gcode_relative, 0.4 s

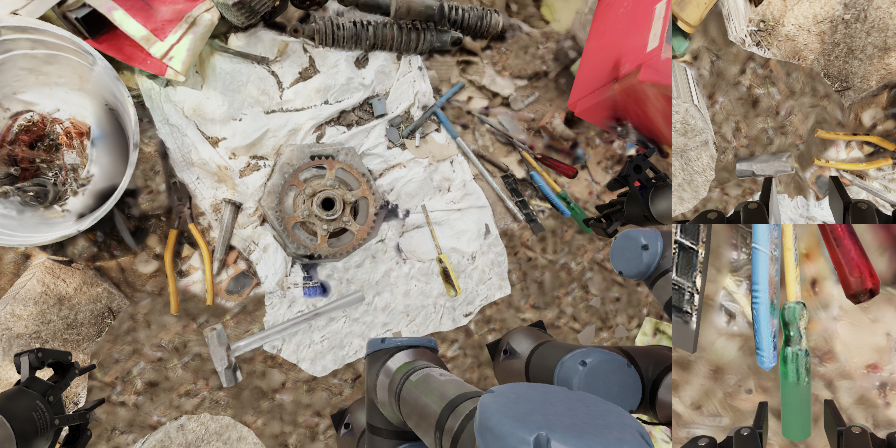R 237 -416 54, 0 0 -100, 36 -93 0, 41. L 306 531 249, 0 -26 -96, 100 -8 2, 42. Camera 365 302 899, 5 -22 -98, -34 -92 19

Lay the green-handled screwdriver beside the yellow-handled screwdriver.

T1 G91 G1 X1.0 Y0.8 Z-3.4 A0.0 B0.0 C0.0 S41.2
T2 G91 G1 X0.0 Y0.0 Z0.0 A0.0 B0.0 C0.0 S42.1
